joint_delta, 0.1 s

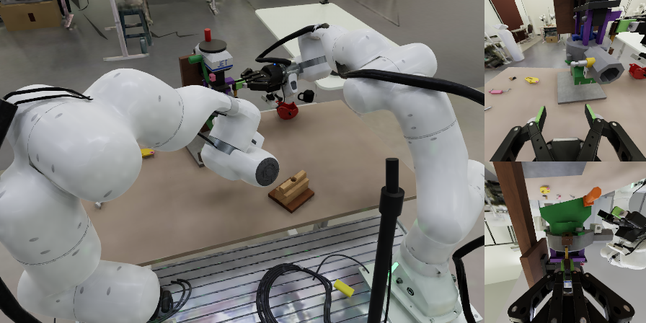R joints 31 38 -32 -90 102 74 58, 616 -46 250, -22 98 1, -98 -22 0, 13. L joints -25 -4 -31 -141 87 126 -130, 444 73 137, 88 17 -45, 17 -98 -3, 85. Camera -397 231 834, 72 -21 -66, -28 -96 0

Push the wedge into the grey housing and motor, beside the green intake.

R500502500500501499498487 L500500500500500500500501
